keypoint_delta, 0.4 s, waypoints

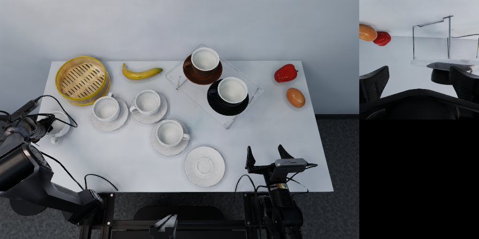R 290 737 186, -2 31 95, -100 4 -4, 99. L -536 824 281, -28 93 26, -69 0 -72, 34. Camera 881, 0 93 37, 100 0 0

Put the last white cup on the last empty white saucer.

R500500500505499500496500500 L502503499498499498504498505
